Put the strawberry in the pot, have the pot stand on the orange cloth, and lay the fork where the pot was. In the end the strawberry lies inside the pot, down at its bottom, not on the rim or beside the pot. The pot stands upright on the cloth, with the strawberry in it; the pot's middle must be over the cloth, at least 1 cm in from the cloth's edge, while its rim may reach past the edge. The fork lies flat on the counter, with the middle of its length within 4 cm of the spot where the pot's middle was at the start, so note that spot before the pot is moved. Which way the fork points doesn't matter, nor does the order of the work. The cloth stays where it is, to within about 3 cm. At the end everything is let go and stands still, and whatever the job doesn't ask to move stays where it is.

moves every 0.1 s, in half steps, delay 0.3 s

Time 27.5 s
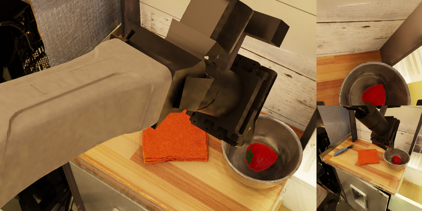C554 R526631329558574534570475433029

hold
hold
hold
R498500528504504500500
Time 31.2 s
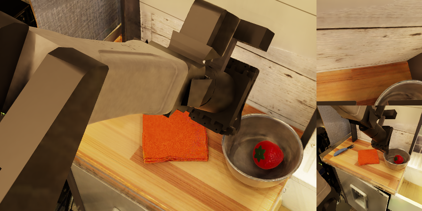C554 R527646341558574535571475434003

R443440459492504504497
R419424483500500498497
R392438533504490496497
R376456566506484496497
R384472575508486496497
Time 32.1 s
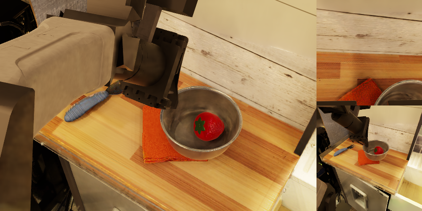C554 R501637348551575543581476446003

R507526510506504494497
R506522502504504494497
R504516500502504496497
R504506504504504496497
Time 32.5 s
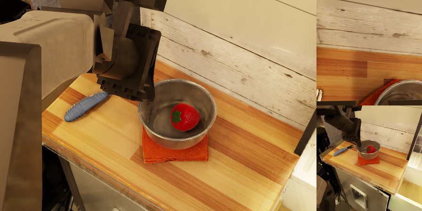C554 R495641352549575544582476449003

R504502506506502496497
R504498506506502496497
R504498504506502496497
R504498504504502496497
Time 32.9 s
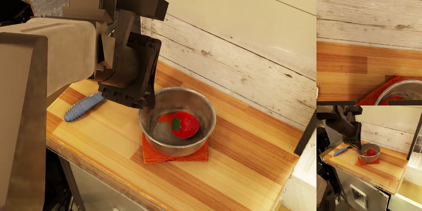C554 R495644351550576542582475449003

R504498504504502496497
R502498502
hold
hold
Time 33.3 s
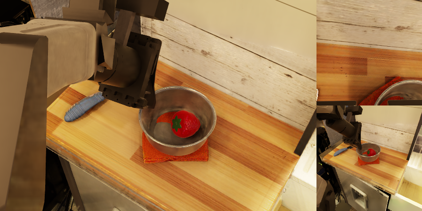C554 R495644352550575543582475448003

hold
hold
hold
hold
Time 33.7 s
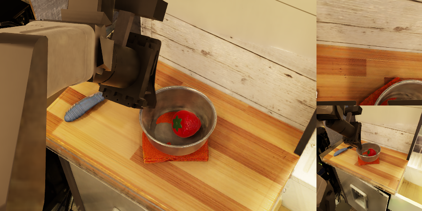C554 R495644352551574543581474447003

R500498500500500500525
R500498500500500500525
R500498500500500500521
hold
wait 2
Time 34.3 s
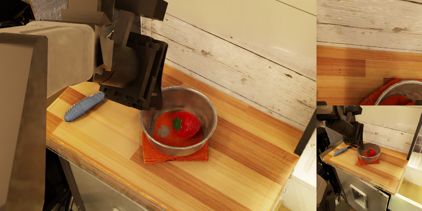C554 R496644352552574543581474447028

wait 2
R489480483496504502500
R478460463492508502500
R453434453496516506500
R439412452506524508500
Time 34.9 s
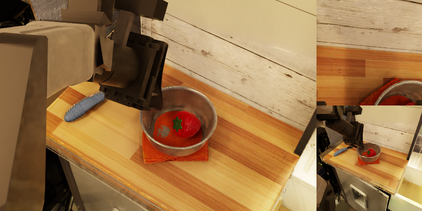C554 R495644352552574543581474447028

R409430445517536515510
R390460433521546523510
R391488426515546523512
R406496432513542521500
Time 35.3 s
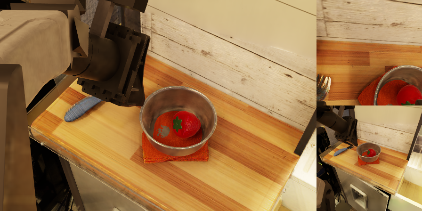C554 R487635348551574544579479443029

R435492450511532515506
R452484469509522511500
R479480485506516506500
R496480494504512504500
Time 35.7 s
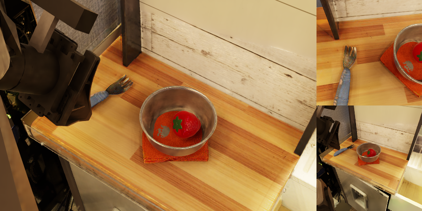C554 R467633340549575544573493432043

R506484496502508500500
R508488494
R506488496
R506488496
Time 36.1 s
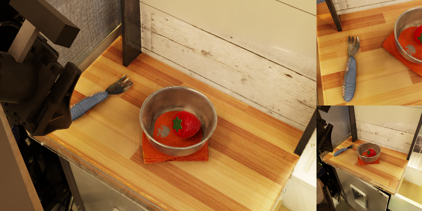C554 R462633338548576544569498427045

R504488498
R504490500
R502494500
hold
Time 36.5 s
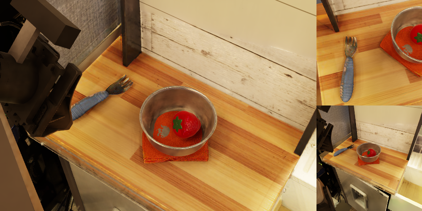C554 R462632338550576543568498426045

hold
hold
hold
R496512532504500502500
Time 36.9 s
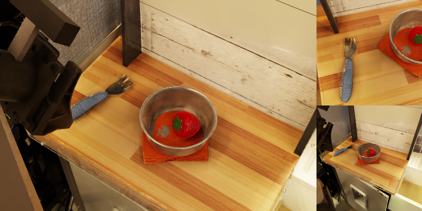C554 R463631337550575543567497426045

R494524562508500504500
R496546592508500504500
R497562612506502504500
R498566600506500504500
R497564586508498506500
R500558560508494506500
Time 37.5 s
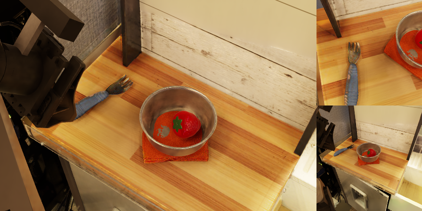C554 R464635344551575542565497424045

R503558542504494506500
R503558524500494504500
R504562508494494502500
R502558496492496502500
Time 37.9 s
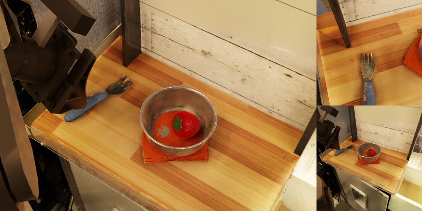C554 R465642354553574543564499423045

R502552492490496503500
R501544490492496502500
R499540490492496504500
R499538490492496504500
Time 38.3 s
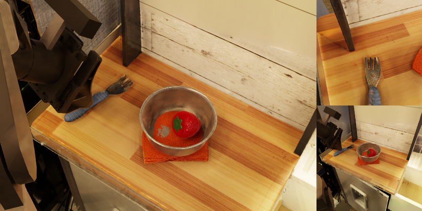C554 R466646357553573543564500423045

R497536490492496502500
R497536490492494502500
R497536490492494502500
R497532490492496502500
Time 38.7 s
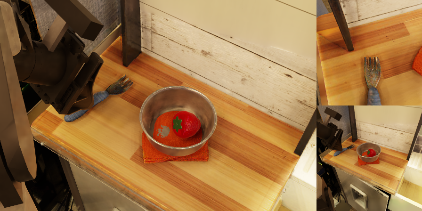C554 R467647357553573543563500423045

R498518494494498502500
R498506500
hold
hold
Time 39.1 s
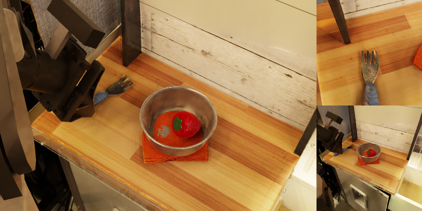C554 R467651355552575541565498424045

hold
hold
R500500500500500500460
R500500500500500500460
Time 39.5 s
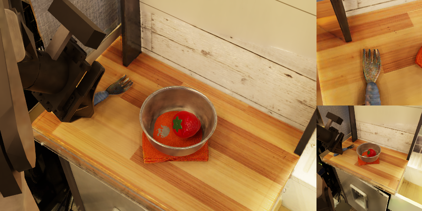C554 R466651356551576542565498424045

R500500500500500500468
R502500498500500500479
R500500500500500500479
R500500498500500500479
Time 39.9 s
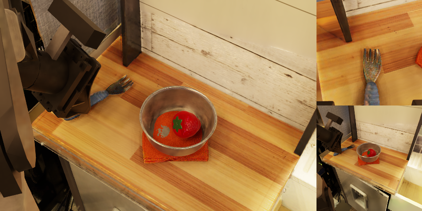C554 R466651356551576542565498424021

R503474488494500498490
R507448476488498497490
R509410477488496497490
R509374489494492498490
R544374491504486502490
R579396477508482502490
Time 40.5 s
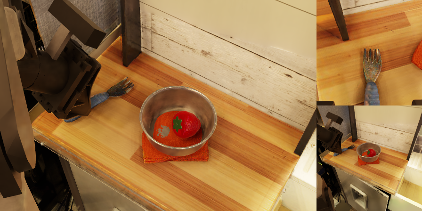C554 R467651355551576540565496424021

R619438447502480500490
R634474432498476498490
R632492434498472498490
R629492444502470498490
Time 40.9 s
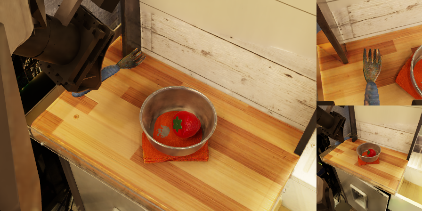C554 R472634355549576544567499426021

R627482454506468496490
R630478458510468493490
R628480462510472491490
R624484462510474491490
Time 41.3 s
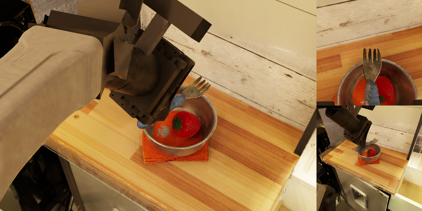C554 R501633339547578541568498427021

R597504478510478491490
R578520491508484492490
R549532509509486489490
R527546514508490492490
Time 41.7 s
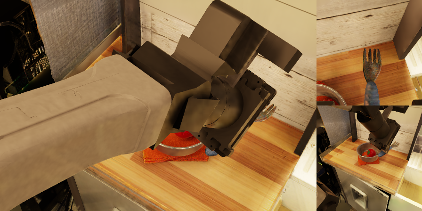C554 R523633328547577543569499428021

R513556511506494494490
R511556509504498496490
R511542509504500494490
R511530509506500494490
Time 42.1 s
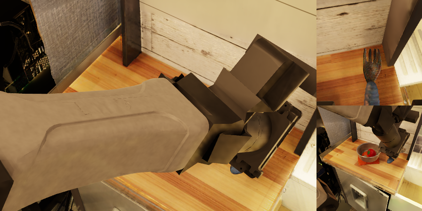C554 R530641326545576546572499431021

R508516508504500494490
R506512506502500496490
R506504506
R504502504
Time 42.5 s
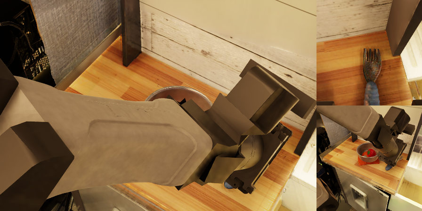C554 R529650325544577546573500431021

hold
hold
hold
R500502500500500500524
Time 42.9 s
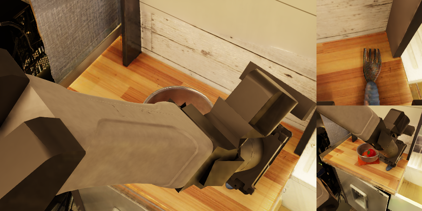C554 R530651326545576547573500431021

R500502500500500500524
R500502500500500500523
hold
hold
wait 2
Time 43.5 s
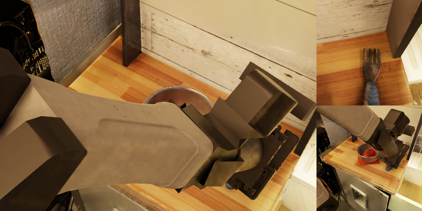C554 R530651326545576547573500431045

hold
R487488489496500504500
R473478478494498508500
R464454470492498508500
R460430464494498508500
R464402466496500506515
R468384468498500504515
R481390477502500500515
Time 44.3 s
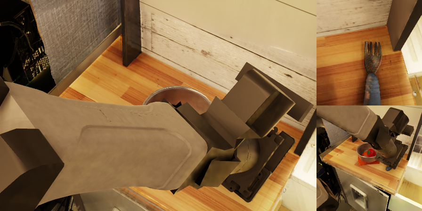C554 R528650324543578545573500431045

R487408483504500498500
R485448485
R483474487
R485482491
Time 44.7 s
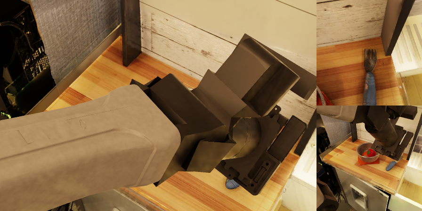C554 R526633321546576547572499431064

R490480495
R494478496
R496478498
R498482498
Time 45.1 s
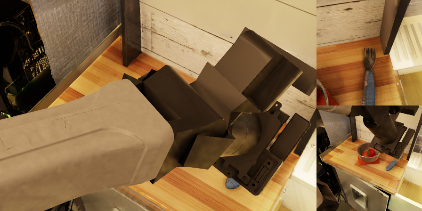C554 R524631320545577546572499431066

R498492500
hold
hold
hold
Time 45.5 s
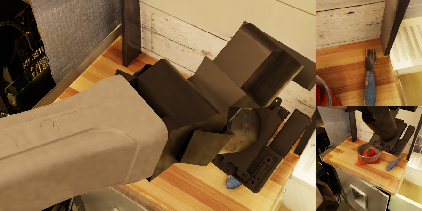C554 R524628319545576547573500431066

hold
hold
hold
hold
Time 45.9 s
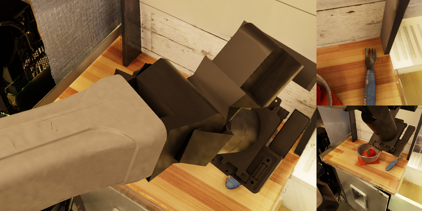C554 R523628319544576547573500431066

hold
hold
hold
hold
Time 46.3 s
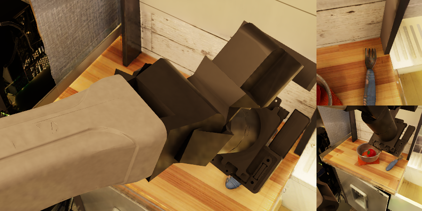C554 R523628319544576547573500431066

hold
hold
hold
hold
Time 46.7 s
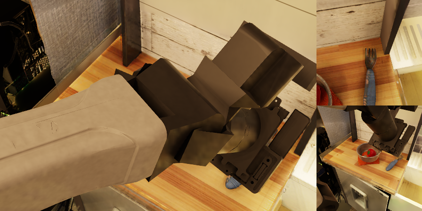C554 R523628319544576547573500431066

done
